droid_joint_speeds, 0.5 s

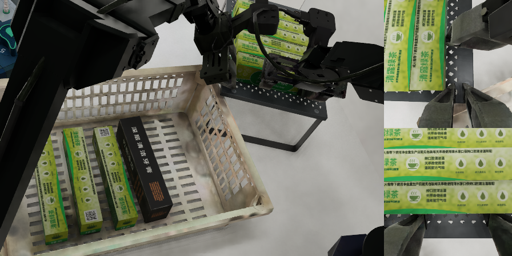R joints 20 -3 42 -37 32 65, 355 -223 154, 48 -14 -87, -27 -96 1, 69. L joints -36 35 -12 -40 57 87, 374 -120 150, -13 -58 -81, -97 24 -2, 8. Camera -118 201 713, 54 -31 -78, -18 -95 26

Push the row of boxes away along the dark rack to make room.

[-0.07, 0.08, -0.10, 0.05, -0.01, -0.11, 0.00, 0.00, 0.00, 0.00, 0.00, -0.01, 0.00, 0.90]
